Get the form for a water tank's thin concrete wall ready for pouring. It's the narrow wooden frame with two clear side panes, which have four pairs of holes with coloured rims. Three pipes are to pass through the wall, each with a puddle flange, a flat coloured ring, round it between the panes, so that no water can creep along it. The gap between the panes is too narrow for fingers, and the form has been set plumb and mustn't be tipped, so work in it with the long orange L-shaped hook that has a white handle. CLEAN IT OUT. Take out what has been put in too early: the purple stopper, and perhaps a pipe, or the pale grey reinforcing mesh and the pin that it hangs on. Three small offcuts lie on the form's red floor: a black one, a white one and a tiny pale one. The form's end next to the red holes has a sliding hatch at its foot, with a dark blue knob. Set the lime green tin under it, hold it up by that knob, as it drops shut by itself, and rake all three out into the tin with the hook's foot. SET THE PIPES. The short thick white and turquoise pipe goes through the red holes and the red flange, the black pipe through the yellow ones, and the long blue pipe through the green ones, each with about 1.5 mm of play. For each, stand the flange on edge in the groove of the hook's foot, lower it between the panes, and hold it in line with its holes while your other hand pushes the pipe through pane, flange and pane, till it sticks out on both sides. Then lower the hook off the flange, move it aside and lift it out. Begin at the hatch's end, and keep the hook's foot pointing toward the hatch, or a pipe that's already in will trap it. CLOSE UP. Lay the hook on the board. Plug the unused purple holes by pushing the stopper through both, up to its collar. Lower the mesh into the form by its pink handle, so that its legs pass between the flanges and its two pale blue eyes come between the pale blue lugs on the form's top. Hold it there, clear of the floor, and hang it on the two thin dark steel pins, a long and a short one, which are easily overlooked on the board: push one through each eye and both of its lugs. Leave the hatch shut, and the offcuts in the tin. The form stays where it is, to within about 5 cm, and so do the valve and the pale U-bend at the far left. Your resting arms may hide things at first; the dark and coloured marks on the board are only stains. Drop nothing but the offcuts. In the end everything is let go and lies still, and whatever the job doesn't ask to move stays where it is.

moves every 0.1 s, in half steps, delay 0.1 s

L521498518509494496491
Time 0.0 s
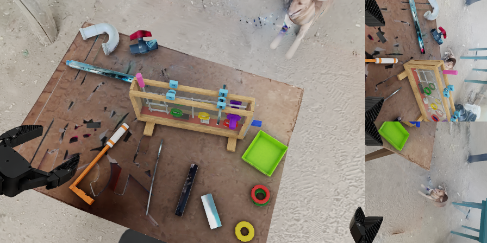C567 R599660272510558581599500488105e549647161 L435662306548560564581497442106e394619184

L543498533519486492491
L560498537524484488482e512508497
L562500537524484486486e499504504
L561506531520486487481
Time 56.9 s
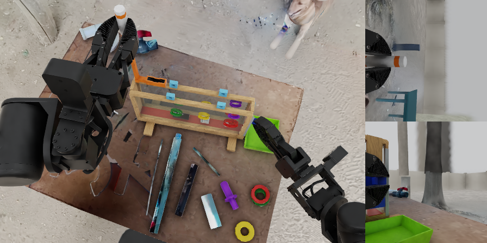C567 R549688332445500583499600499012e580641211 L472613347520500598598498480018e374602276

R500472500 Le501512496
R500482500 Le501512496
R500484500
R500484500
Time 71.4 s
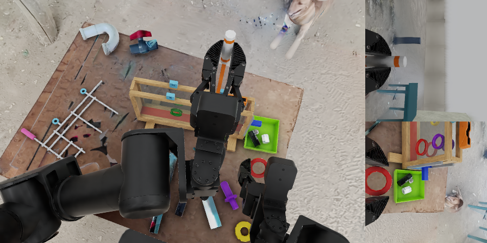C567 R546685301517564575598499479049e592634190 L520617337520500598598498480018e430649266

R470460519536498496490e484512485
R472460519536498494490e483514490
R474462522536498494490
R474464522536498494490
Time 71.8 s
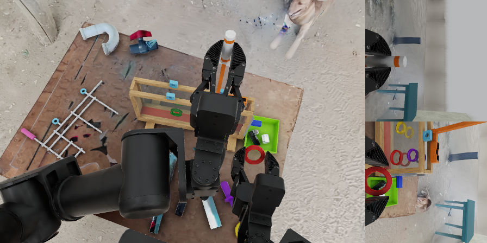C567 R541675306519540590598500479049e588637187 L520617337520500598598498480018e430649266

R478464521536500494490
R476464522536500494490
R476464522536500494490
R477464524536500494490
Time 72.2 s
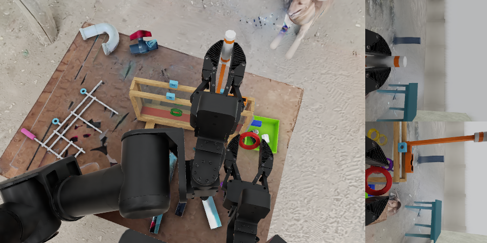C567 R537666311520514597598501480049e583641187 L520617337520500598598498480018e430649266

R479462523535500492490
R480462527535500492490
R482460531534500494490
R486466536529500493490
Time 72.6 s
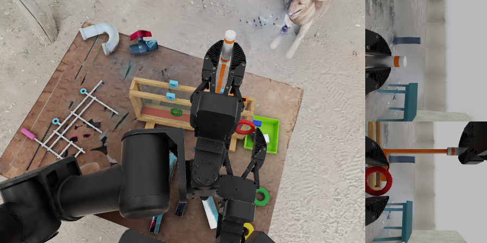C567 R533657316520487597598501480049e575646192 L520617337520500598598498480018e430649266

R489468542527500494490
R495476548519500495490
R501484549512500497490
R505486540508500498490
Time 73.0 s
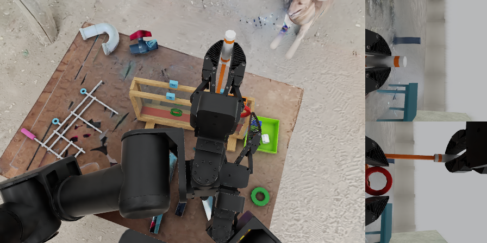C567 R531653323519472594598501481049e569649200 L520617337520500598598498480018e430649266

R505490532
R506494527
R506494525
R505494521
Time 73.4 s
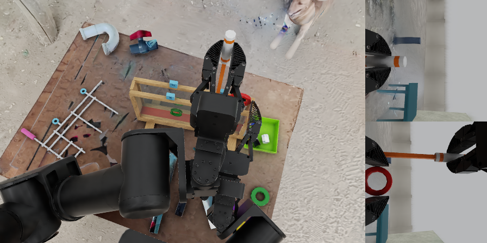C567 R531652329519470594598501481049e567649205 L520617337520500598598498480018e430649266

R504492518
R504492516
R504494516
R503494514
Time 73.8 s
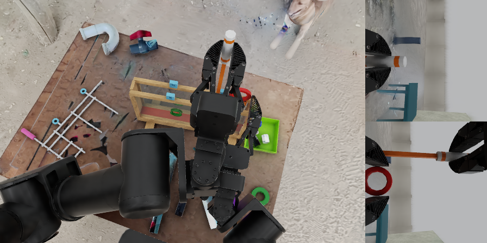C567 R531652332519470593598501481049e566649207 L520617337520500598598498480018e430649266

R505494513
R504494509
R503494505
R502494501
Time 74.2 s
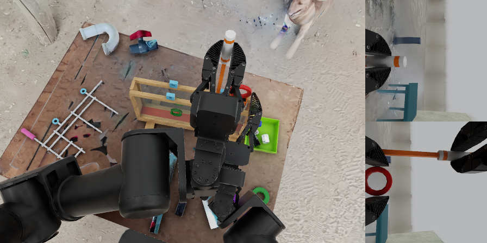C567 R532652334519470593598501481049e565649209 L520617337520500598598498480018e430649266

R502494501
R502494501
R500494502
R500496502
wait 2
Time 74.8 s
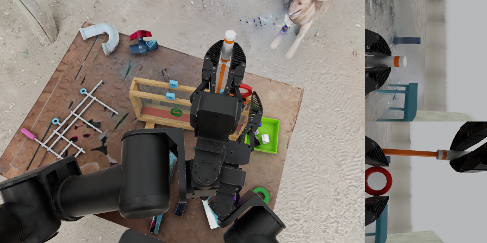C567 R532651334519469593598501481049e565649209 L520617337520500598598498480018e430649266

hold
R497502497
R494504493
R494506491
R496512493
R497516495
R497518497
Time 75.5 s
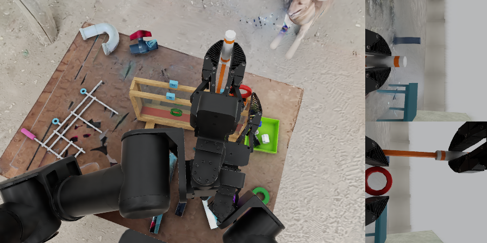C567 R532651334519469593598501481049e565649209 L520617337520500598598498480018e430649266

R497520497
R498520499
R498520499
R497514497
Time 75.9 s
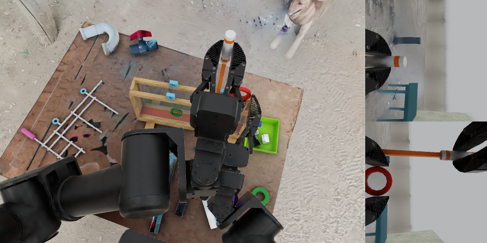C567 R532654334519469593598502480049e564649209 L520617337520500598598498480018e430649266

R497510497
R498510499
R498508499
R498508499
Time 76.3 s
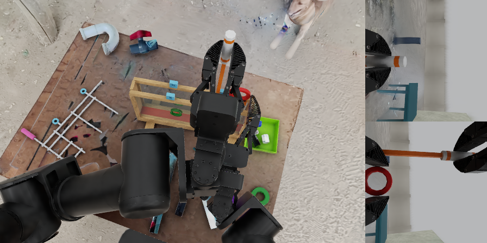C567 R532654334519469593598501480049e563649209 L520618337520500598598499480018e430649266

R500506498
R500504498
hold
hold
